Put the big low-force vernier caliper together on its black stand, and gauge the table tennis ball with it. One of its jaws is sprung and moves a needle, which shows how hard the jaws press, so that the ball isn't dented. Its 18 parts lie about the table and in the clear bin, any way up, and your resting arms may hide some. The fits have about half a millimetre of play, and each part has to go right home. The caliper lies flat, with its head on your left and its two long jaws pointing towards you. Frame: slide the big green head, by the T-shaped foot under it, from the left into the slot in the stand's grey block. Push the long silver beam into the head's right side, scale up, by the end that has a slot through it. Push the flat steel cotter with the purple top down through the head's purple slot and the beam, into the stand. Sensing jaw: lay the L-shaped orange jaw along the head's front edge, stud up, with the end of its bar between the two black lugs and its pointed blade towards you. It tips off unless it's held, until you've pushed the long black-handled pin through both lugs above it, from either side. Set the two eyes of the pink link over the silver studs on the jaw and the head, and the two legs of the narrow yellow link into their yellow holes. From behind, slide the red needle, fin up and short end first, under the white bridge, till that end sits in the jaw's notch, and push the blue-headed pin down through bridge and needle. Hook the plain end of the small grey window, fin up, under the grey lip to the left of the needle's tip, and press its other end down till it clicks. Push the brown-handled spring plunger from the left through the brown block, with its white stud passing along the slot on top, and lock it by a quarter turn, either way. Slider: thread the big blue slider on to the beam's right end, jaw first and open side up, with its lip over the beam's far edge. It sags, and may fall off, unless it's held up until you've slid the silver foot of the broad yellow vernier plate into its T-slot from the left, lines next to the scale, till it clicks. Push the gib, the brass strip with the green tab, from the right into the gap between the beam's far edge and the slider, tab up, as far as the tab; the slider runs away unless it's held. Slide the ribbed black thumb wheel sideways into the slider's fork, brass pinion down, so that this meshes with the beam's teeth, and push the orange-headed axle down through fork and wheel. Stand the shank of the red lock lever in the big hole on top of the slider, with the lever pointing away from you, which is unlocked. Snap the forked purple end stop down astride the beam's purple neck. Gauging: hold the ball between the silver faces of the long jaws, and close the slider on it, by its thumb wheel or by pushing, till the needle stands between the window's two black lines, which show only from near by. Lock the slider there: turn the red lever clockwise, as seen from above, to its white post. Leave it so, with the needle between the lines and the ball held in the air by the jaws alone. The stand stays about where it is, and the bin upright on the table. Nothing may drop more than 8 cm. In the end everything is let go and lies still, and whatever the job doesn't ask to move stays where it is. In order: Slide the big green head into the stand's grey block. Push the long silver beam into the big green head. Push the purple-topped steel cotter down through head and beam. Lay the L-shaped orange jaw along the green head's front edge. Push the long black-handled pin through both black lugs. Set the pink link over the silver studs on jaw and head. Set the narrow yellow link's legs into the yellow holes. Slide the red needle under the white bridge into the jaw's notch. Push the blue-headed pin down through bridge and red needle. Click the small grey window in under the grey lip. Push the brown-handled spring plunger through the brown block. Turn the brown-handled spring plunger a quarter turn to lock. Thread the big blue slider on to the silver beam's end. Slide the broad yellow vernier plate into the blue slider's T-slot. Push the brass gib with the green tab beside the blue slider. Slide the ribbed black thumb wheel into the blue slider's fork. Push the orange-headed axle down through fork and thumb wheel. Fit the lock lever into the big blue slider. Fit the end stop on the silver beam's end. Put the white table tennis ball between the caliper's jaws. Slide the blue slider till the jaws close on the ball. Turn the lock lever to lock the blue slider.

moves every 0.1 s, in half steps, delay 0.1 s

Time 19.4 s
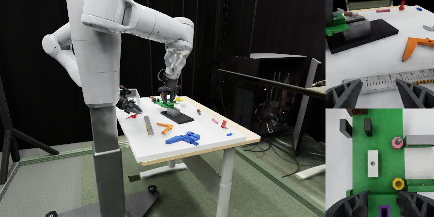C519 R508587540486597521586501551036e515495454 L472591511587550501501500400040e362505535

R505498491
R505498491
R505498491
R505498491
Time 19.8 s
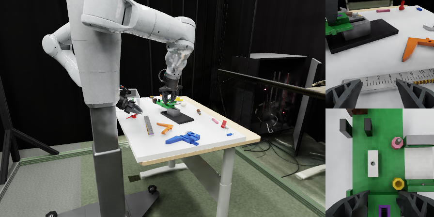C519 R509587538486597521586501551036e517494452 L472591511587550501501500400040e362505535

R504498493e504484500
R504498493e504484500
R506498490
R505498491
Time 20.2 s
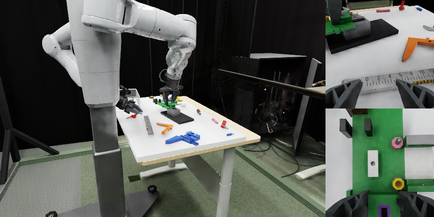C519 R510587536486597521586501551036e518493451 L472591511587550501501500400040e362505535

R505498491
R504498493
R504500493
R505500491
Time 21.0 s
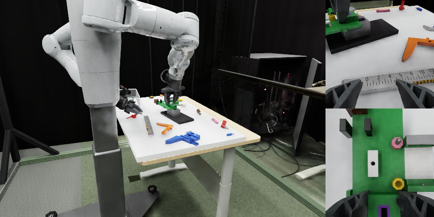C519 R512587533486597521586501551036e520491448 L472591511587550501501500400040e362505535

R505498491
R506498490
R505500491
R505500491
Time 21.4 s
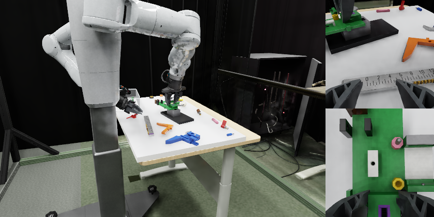C519 R513587531486597521586501552036e520490448 L472591511587550501501500400040e362505535

R506500490
R506500490
R506500490
R506500490
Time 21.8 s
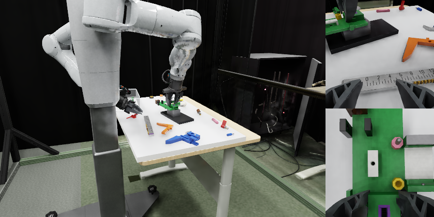C519 R514587530486597521586501551036e521490446 L472591511587550501501500400040e362505535

R506500490
R506500490e503486499
R506500490e503486499
R507498488
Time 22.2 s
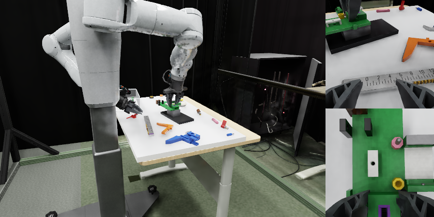C519 R515587528486597522586501551036e522489445 L472591511587550501501500400040e362505535

R504500493
R503500495
R504500493
R504500493
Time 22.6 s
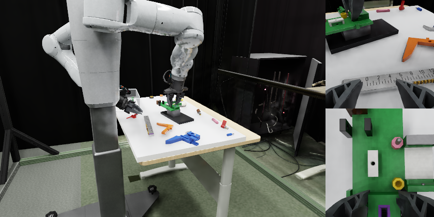C519 R515587527486597521586501552036e522488444 L472591511587550501501500400040e362505535

R502500497
R502500497
R502500497
R502500497
R502500497
R502500497
R502500497
R502500497
R500500500
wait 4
L502500501e501500505
L505500503499504502500e509500517
L510500503499510502500e516498535
L517496503498516499500e525496552
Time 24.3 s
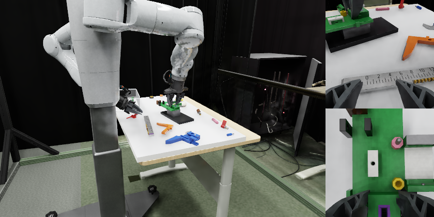C519 R515587527486597521586501552036e522488444 L472592511586551499500499400040e363505538

L520496505497518501500e534492565
L523494509498522503500e543486575
L523492512500526504500e553478583
L525490517500526507500e562470586
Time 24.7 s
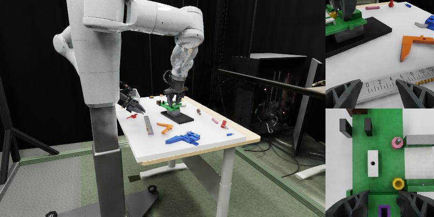C519 R515587527486597521586501552036e522488444 L476591513583553484484497401040e372501553

L524488522504526509500e572460585
L524484526505528510500e579448582
L521484531506528513500e586436575
L520480537508526514500e589426565
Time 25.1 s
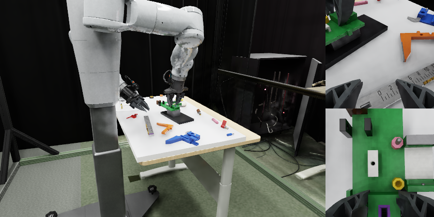C519 R515587527486597521586501552036e522488444 L479590518575560472468496405040e385493568

L516478543511524516500e589416554
L515474549513522517500e588408539
L515470556515518518500e583400524
L512468554516516516500e579402512
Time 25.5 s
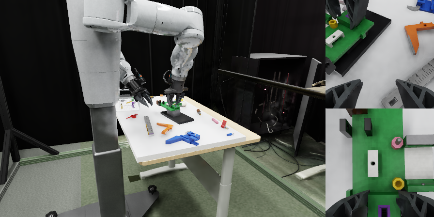C519 R515587527486597521586501552036e522488444 L482586528561571466454497411040e403476578

L511464556516512516500e571402498
L508462556516508516500e561404488
L508462554517506515500e554412481
L506464548516504512500e545422476
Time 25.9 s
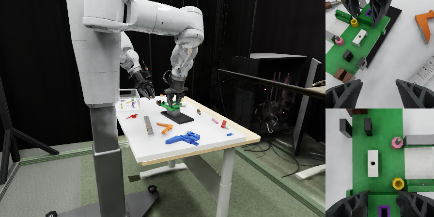C519 R515587527486597521586501552036e522488444 L484579539549582471448501414040e417456578

L504466540515502509500e534434474
L502472532511502509500e526446476
L503478523508502507500e519460481
L501486517505500503500e510476487
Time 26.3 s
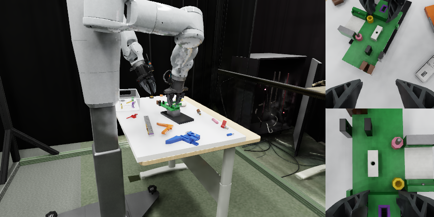C519 R515587527486597521586501552036e522488444 L485573547543588478447504415040e424444574

L500494507e504490493
L500498500
hold
hold
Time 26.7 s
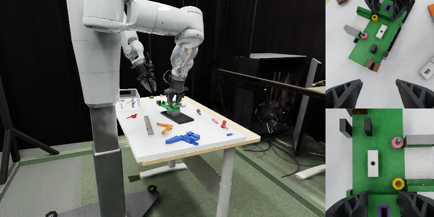C519 R515587527486597521586501552036e522488444 L485571549542588479447505415040e425442572

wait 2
R500500500500500500514
hold
R500500500500500500512
hold
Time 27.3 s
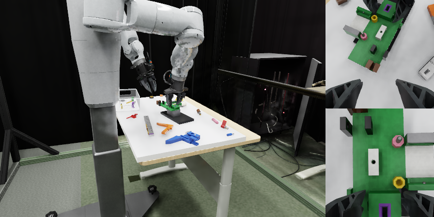C519 R515587527486597521586501551047e522488444 L485571549542588479447505415040e425441572

hold
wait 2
R503482499
R504466493
R491460480498504499500
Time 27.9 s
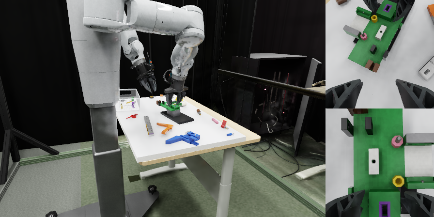C519 R516585526486597521586501551048e523487443 L485571548542588479447505415040e425441572

R475462468496508500500
R440476448489514498496
R418488430484522495500
R391498418483522497500e507484485
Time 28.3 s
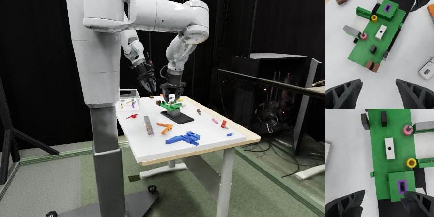C519 R509579517491598516591501542047e525484437 L485571548542588479447505415040e425441572

R390500411483524494500
R405510406478524489500
R404520403478524489500e492472533
R417544420484518492500e488480544
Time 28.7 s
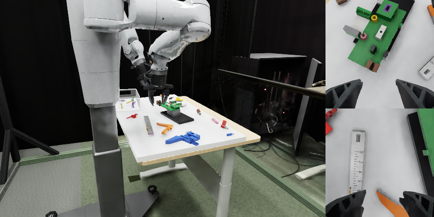C519 R491579504496600507597502524046e526482437 L485571548542588479447505415040e425441572

R450560440486508492500
R481550470493502496500
R490536489
R497518498e493490519
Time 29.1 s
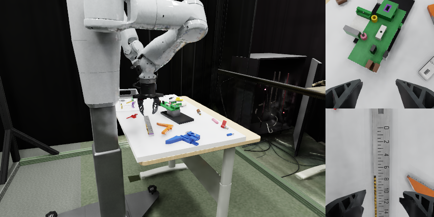C519 R483589495500600501598500518046e524482443 L485571548542588479447505415040e425441572

R494508499e493482519
R504500500
hold
hold
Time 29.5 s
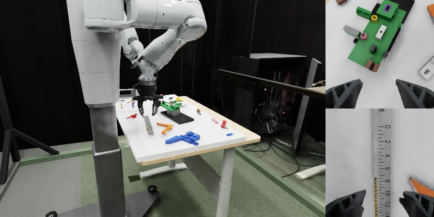C519 R482590495500600501598500518046e523481445 L485571548542588479447505415040e425441572

hold
R498516499
R498530499
R497544498
R496550500e487518522
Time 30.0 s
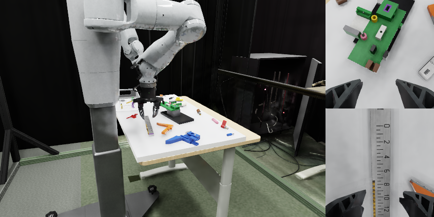C519 R483595495501600501598499518046e522483446 L485571548542588479447505415040e425441572

R495538497e488506523
R499524497
R501512498500500500489
R497506498499500502489
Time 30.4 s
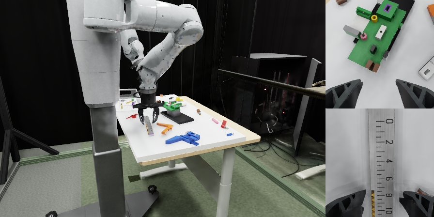C519 R482601495500600501598500518043e520485449 L485571548542588479447505415040e425441572

R498502499500500500460e497492510
R498502499500500500464e497492510
R500500500500498500475
R500500500500500500475
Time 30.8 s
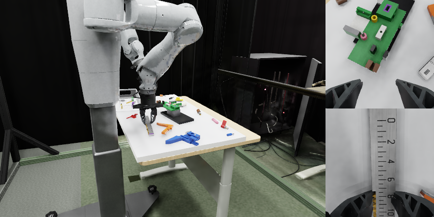C519 R482601495500600501598500517026e520484450 L485571548542588479447505415040e425441572

R501500498500500500475
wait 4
R500486500 L510502495503506502500
R500472500 L522504487506512506500
R512440503500498500490 L546506474510524511490
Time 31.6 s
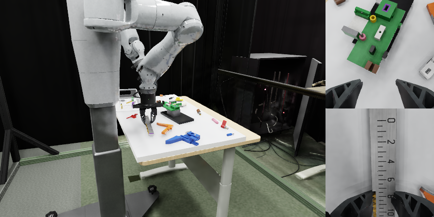C519 R482600494499600500598500518026e521482449 L486572548540589479445505417040e428442572

R525416501501494498490 L565508462512536514490
R544418505501492498490 L577508453510542515493
R553428501501492498490e506420475 L578512451509542517500
R576452501504488498490e505430473 L568514461506536513500
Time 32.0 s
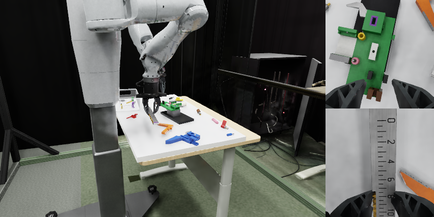C519 R487585493499600499598501522026e523472444 L498573540524595478425504434031e443443569

R595470497502484497490 L554514469504528509500
R616488490499484497490 L530516485504514505500
R626496492501482498490 L516516493502506501500
R631498488499482497490e496468491 L504512498
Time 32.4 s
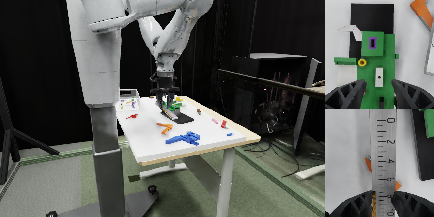C519 R506580493499600501593501536026e524462438 L507576535514596478415500447031e458445564

R631498488499482497490e494472499 L503504499
R618500489500482496490
R601504491499486497490
R568516496498492499490
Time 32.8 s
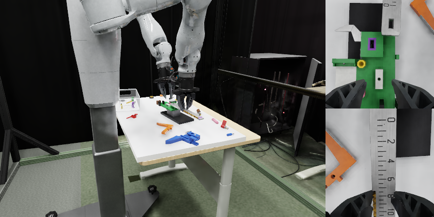C519 R532580490499600501586501550026e524459437 L507577534514596478415500448031e459446563

R545530503499494497490
R511534504e506536506
R498530503e506532501
R491518507
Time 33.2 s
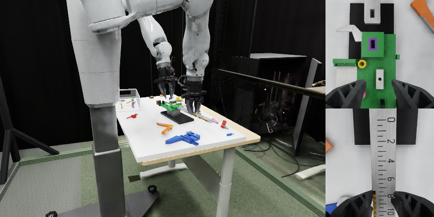C519 R538585490501600500585499553026e524463439 L507577534514596477415500448031e459446563

R497506505
R500500504
R500500504
R498500503
R498500503
R498500503
R500500504
R500500504
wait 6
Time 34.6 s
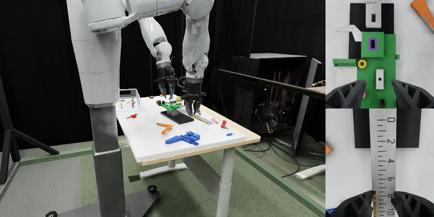C519 R538587491500600500585500552026e524465439 L507577534514596477415500448031e459447563

L501514498
L501528494
L501540491
L504544489
L502536492
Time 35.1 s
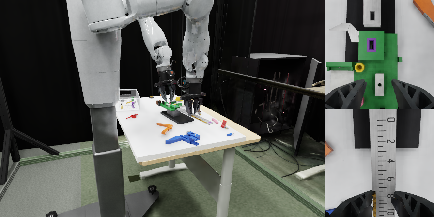C519 R538587491500600500585500552026e524465439 L508583533514596478415500448031e462450563

L501524494
L501510498500500500490
L501502498500500500490
L502500501500498500494
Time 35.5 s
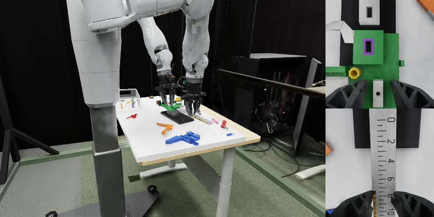C519 R538587491500600500585500552026e524465439 L508587532514596477415500448024e465454563

hold
hold
hold
L499500502500500500479
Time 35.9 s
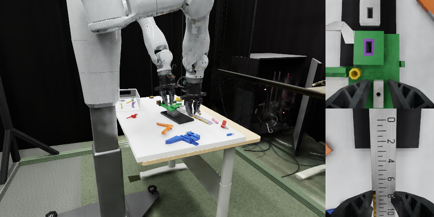C519 R538587491500600500585500552026e524465439 L508587532514596477415500448021e465454563

L500500500500500500479
L500500500500500500490
L500500500500500500489
L500500500500500500489
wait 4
R498502503
R497502505502502501490
R494502506
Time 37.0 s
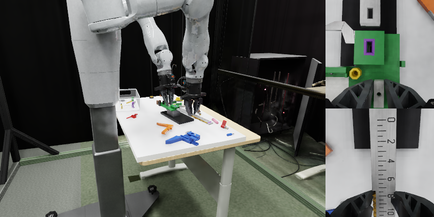C519 R538587491500600500585500552026e524465439 L508587532514596477415500448012e465454563

R494500506
R494500506
R495500509
R494500506
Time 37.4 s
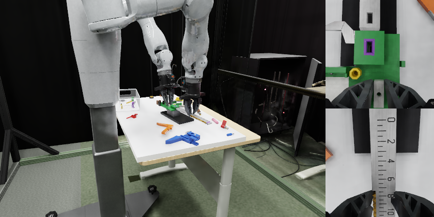C519 R537587493500600501585499552026e524465439 L508587532514596477415500448012e465454563

R494500506
R493500508
R491500511
R493500512
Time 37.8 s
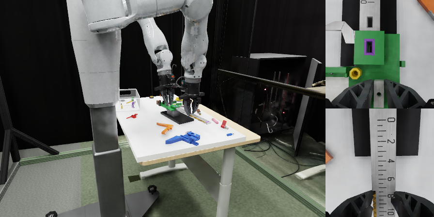C519 R536587494500600501586500552026e524466440 L508587532514596477415500448012e465454563

R494500510
R493500508
R493500508
R493500508
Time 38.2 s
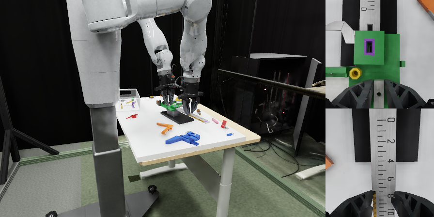C519 R535587496500600501585500552026e524466442 L508587532514596477415500448012e465454563

R495500509
R495500509
R492500509
R492500509
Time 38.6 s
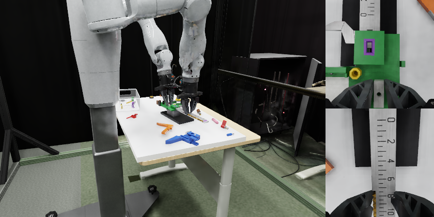C519 R534587497500600501585499552026e523467443 L508587532514596477415500448012e465454563

R493500508
R495500509
R495500509
R492500509
